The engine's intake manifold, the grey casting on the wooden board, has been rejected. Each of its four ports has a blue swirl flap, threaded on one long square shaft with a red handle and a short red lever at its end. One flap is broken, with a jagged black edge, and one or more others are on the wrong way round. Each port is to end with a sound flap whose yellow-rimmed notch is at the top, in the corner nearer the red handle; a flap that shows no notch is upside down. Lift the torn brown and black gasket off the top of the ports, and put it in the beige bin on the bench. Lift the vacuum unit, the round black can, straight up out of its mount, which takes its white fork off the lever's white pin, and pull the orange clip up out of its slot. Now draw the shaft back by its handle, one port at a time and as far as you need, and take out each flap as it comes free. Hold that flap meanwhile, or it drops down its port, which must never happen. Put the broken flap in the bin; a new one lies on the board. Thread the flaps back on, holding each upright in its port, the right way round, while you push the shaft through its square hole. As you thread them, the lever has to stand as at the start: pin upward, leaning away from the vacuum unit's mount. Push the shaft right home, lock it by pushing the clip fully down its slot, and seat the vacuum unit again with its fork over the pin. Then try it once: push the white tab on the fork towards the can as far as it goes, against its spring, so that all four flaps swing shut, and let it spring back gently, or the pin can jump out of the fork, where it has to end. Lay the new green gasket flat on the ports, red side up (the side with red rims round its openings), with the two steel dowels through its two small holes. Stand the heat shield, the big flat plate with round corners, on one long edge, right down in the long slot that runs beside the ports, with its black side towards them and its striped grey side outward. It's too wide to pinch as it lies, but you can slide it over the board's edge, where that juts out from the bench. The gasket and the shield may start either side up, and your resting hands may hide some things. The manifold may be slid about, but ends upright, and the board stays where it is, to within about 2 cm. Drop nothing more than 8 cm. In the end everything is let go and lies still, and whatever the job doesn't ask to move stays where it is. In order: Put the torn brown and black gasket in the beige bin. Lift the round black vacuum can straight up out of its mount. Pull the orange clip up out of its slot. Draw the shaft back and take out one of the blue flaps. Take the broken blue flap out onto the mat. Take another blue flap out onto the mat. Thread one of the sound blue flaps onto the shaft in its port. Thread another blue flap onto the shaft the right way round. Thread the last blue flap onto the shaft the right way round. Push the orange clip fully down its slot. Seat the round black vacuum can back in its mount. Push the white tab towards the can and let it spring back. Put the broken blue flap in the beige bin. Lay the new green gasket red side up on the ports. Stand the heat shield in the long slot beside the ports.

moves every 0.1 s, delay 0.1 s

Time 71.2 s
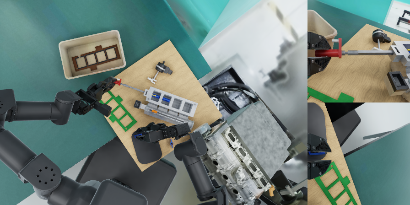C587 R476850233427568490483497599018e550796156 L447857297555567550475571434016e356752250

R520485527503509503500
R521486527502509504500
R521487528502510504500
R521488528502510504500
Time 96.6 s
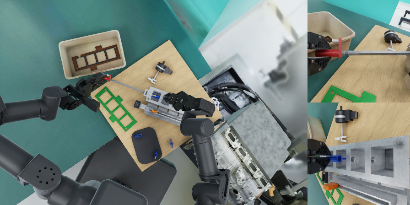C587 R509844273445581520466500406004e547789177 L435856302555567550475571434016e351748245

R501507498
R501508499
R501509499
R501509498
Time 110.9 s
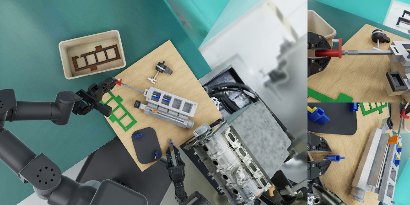C587 R518870214486558580598500517019e567773118 L448857297555566551475571434016e356752250

R499504500
hold
hold
hold
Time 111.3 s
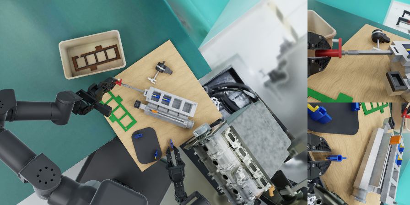C587 R518872214486558580598500517019e567774119 L448857297555566551475571434016e356752250

hold
R499500500500501500495
R500500500500501500495
R499500500500500500494
R500499501500500500494
R500499501500500500494
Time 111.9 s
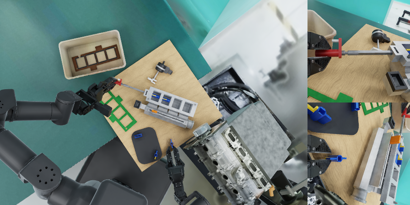C587 R518872214487558580599500517014e567774119 L448857297555566551475571434016e356752250

R500500500500500500495
R501500500500500500495
R501500500500500500495
R501500500500500500495
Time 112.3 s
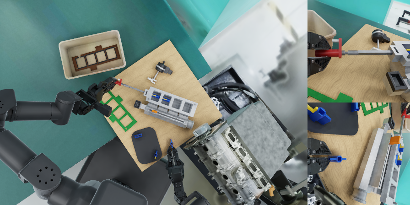C587 R518872214486558580599500517005e567774119 L448857297555566551475571434016e356752250

hold
hold
hold
R501500500500500500507
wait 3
R501485501499501500490
R501470501
R501465509497505505497
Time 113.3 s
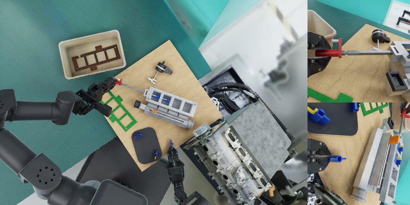C587 R518868213487559579599500517004e568772118 L448857297555566551475571434016e356752250

R502471514494510509497
R501473519493512510497
R501476519492512510497
R501476520493511510497
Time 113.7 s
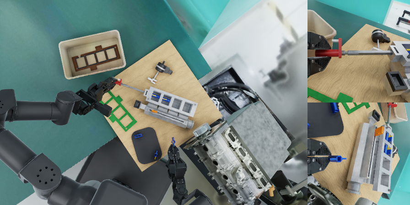C587 R519859217490566574599514501004e571766118 L448857297555566551475571434016e356752250

R501477520493511510497
R502479519493512510497
R501479520493512510497
R500480520493511510497
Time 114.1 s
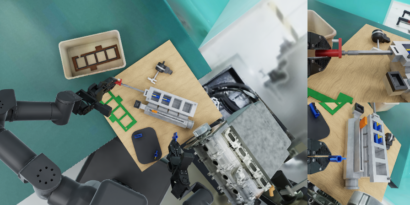C587 R520852223492574566594528480004e572765122 L448857297555566551475571434016e356752250

R501480521493511510497
R502481521493512510497
R501482521493512510497e499510513
R501483520493512510497e498511514
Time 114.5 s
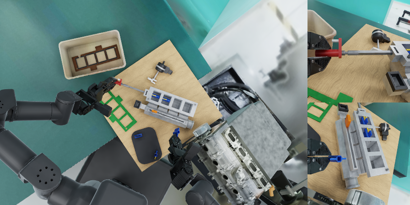C587 R520846229491581558584537460004e573766127 L448857297555566551475571434016e356752250

R501485519493512510497
R502486519492512510497
R502486520493512511497
R503488521493512511497
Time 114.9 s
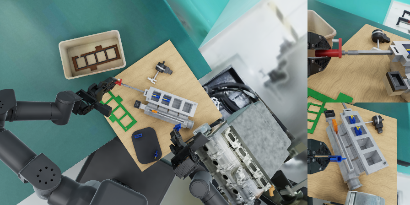C587 R520841235487587548568543441004e573770134 L448857297555566551475571434016e356752250

R503490519492512510497
R502489520492512510497
R501490519492512510497
R502491520493512510497
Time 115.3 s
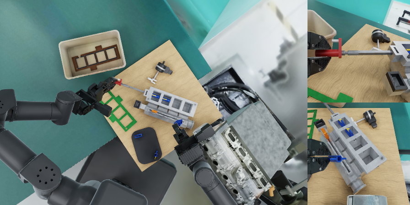C587 R521838242482590539550543425004e571773141 L448857297555566551475571434016e356752250

R501491519493512510497e492513518
R502492518492513511497e491512519
R500494518492513511497
R502496518492512510497
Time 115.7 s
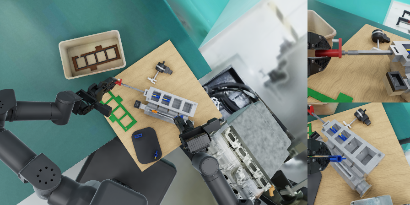C587 R521836248474591532528539412004e568778149 L448857297555566551475571434016e356752250

R500496518492512511497
R501497518491513511497
R501497518491512511497
R501498518492512511497
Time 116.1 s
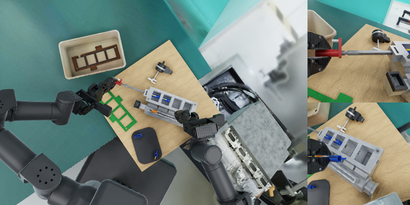C587 R522835254465590525506529404004e565780157 L448857297555566551475571434016e356752250

R502498518492513511497
R501499517492513511497
R500500518492512511497
R500501517491512511497
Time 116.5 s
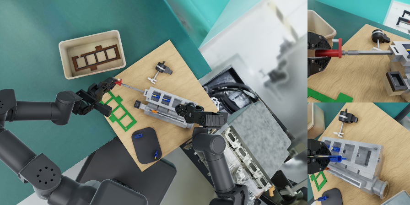C587 R522835261455587521485516403004e561782164 L448857297555567551475571434016e356752250

R501502516492511510497
R501500511495507506497e487507512
R500503507497504503497e488509507
R497506505499503503497
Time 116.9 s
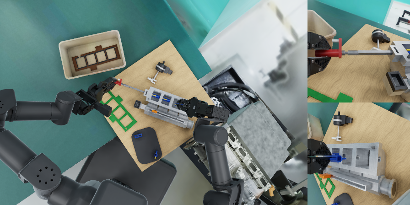C587 R523837266449584519471504404004e557784170 L448857297555567551475571434016e356752250

R499507503498503503497
R499505502499502502497
R499504503499502502497
R499505503
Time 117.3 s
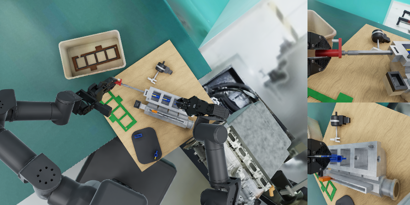C587 R523839267447582519468501405004e555786171 L448857297555567551475571434016e356752250

R499505503499502502497
R498503502e492506503
R499501501e493505502
R497500501
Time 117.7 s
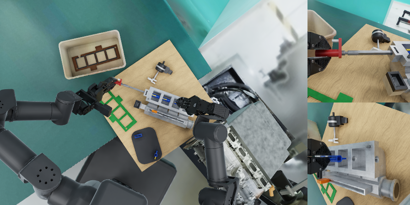C587 R523841267446582520465500406004e553787172 L448857297555567551475571434016e356752250

hold
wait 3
R500502500
R500504500
R500506500
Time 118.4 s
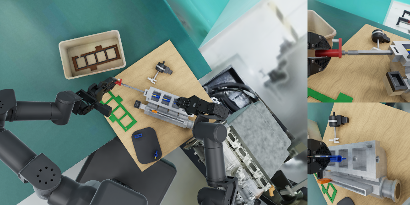C587 R523842268446582520466500406004e552787172 L448857297555567551475571434016e356752250

R500506500
R500507500
R500507499
R501509498
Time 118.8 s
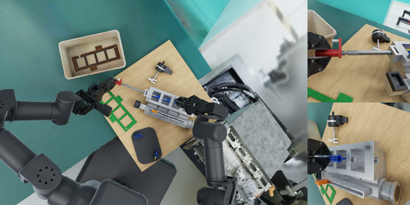C587 R523843268445581520466500406004e552788172 L448857297555567551475571434016e356752250

R501507499
R501506499
R501506499
R501508499
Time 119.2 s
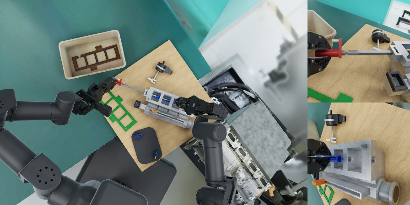C587 R522845268445581520466500406004e551788172 L448857297555567551475571434016e356752250

R501508500
R501509499
R501508499
R501508499e494504502
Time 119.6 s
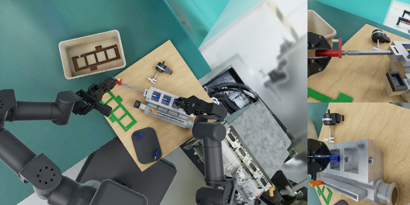C587 R522848268445581520466500406004e551789172 L448857297555567551475571434016e356752250

R501506499e495503502
R501503499
hold
hold
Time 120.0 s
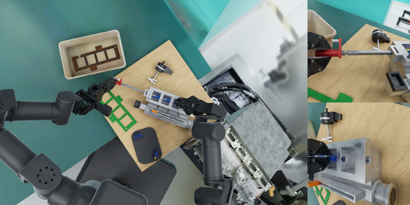C587 R522850268445581520466500406004e549790172 L448857297555567551475571434016e356752250

hold
L503500499
L506500498
L508500497
L511499496
L512499495
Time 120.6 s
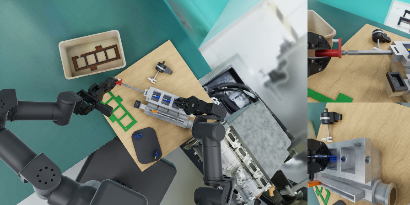C587 R522850268445581520466500406004e549790172 L448857297554567551475571434016e357753251

L500500500500500500490
L500500500
hold
hold
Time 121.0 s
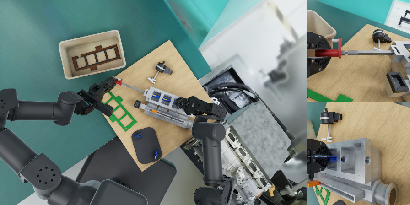C587 R522850268445581520466500406004e550790172 L449857297553567552475571434016e357753251

hold
L504499498
L507499497499501499490
L508499497
L507499497
L506498497
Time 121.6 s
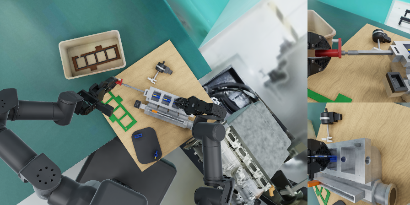C587 R522850268445581520466500406004e550790172 L449857297553567551475571434016e357753251

L506498497
L506498497
L506498497
L506498498
L506498498
L506498497
L509498496500502498490
L512497496
L514497494
L516497493
L516496493
L515497492499502498490
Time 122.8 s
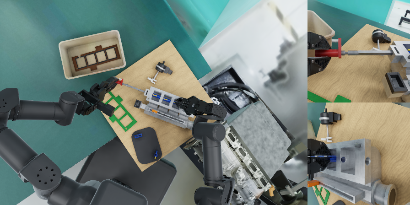C587 R523850268446582520466500406004e550790172 L450857297553567552475571434016e358753252

L514497492499502498490
L514497492499502498490
L514497492498502498490
L514497492498502497490
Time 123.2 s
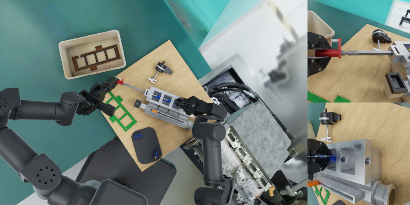C587 R523850268446582520465500406004e550790172 L450857298552567553475571434016e358754252

L514497491499503497490
L514496491499503497490
L513497491499502497490
L513497491499502497490
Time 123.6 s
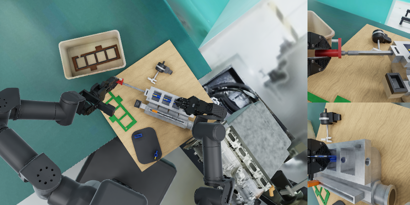C587 R523850268446582520465500406004e550790172 L450857298552567552475571434016e358754252

L511496493499503498490
L509496495498504498490
L506496497498503497490
L499497502
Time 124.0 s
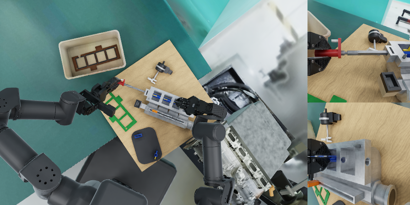C587 R523850268446582520465500406004e550790172 L452856296555567550475570434016e358753252

L499498502
L500498502
L500498502
L500498502
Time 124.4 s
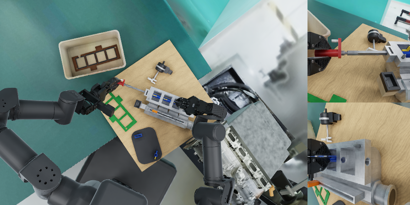C587 R523850268446582520465500406004e550790172 L452856296556567549475570433016e358753252

L500498502
L500498502
L500498502
L500498502
L503498501
L506499500
L509499499
L510499499
L508499499
L505499499
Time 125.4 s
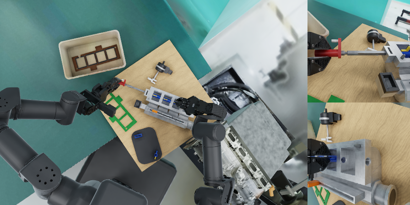C587 R523850268446582520465500406004e550790172 L453857296556567549475570433016e359754253

L504499500
L504498500
L504498499
L504499499
L504499500
L504499500
L504499499
L504499499
L504499500
L504499500
L504499499
L504499499
L504499500
L504499500
L504499499
L504499499
L504499500
L504499500
L504499499
L504499499
L504499500
L504499500
L504499499
R500500500499500500514 L510499497
R500500500499500500505 L515499495
L518498494
L514498495
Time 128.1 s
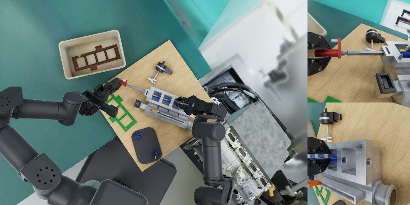C587 R522850268445582519466499406009e549790172 L455857296555567550475570434016e360755254

L513498495
L511498495
L512498495
L512498495
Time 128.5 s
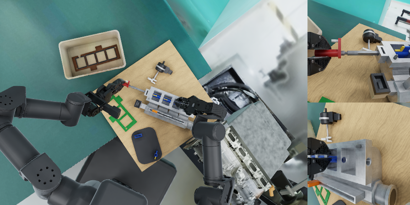C587 R523850268445582519466499406007e549790172 L458857295555567550475570434016e362756255

L513498495
L515498493
L515498493
L514498492
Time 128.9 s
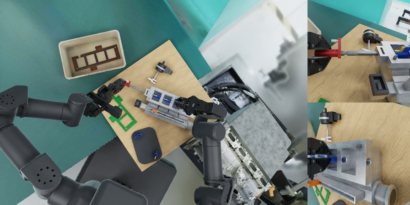C587 R523850268445582519466499406007e549790172 L459857295554567551475571434016e363756256

L511498493
L511498493
L511498493
L511498493
L511498493
L510498493
L510498493
L512498494499503499490
L513497495499504499490
L513497495499503498490
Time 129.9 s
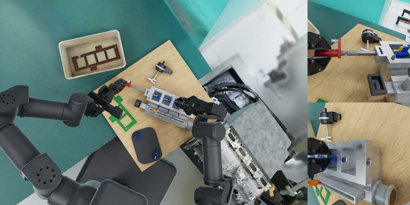C587 R523850268445582519466499406007e549790172 L460857294555567550474571434016e364757256

L507498497
L505499498
L505499498
L505499498
L505499498
L505499498
L504499498
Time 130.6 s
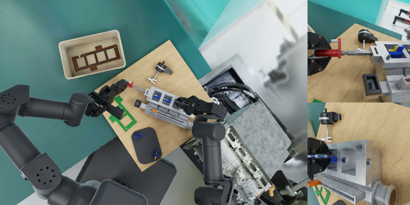C587 R523850268446582519466499406007e549790173 L462856294556567549474570434016e364757256

L503499499
L502499499
hold
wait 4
R500500500500500500513
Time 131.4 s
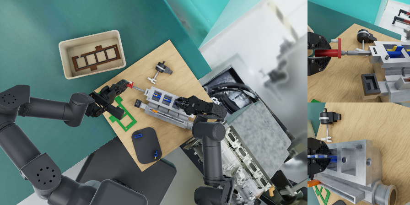C587 R523850268446582519466499406007e549790173 L462856293556567549474570434016e364757256

R500500500500500500513
R500500500500500500510
hold
hold
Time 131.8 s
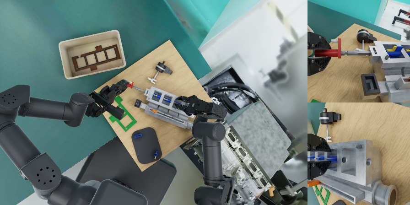C587 R523850268446582519466499406019e550789172 L463856293557567549474570434016e364757256

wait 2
R500485499501499499500
R500469498
R499472489505495493500
R499484480508491487500
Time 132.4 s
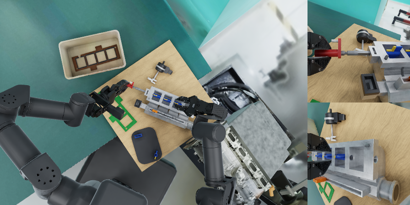C587 R523843266447583519467501406019e551789170 L463856293557567549474570434016e364757256

R496496471507490486500
R496499470508490486500
R495500471508490485500e521490471
R494500471508489485500e522485474
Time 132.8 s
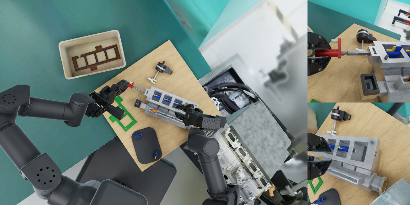C587 R522840257462590524482518403019e557788160 L463856293557567549474570434016e364757256

R495500472508489485500
R495500473508490486500
R493502472508490486500
R492503473508490486500
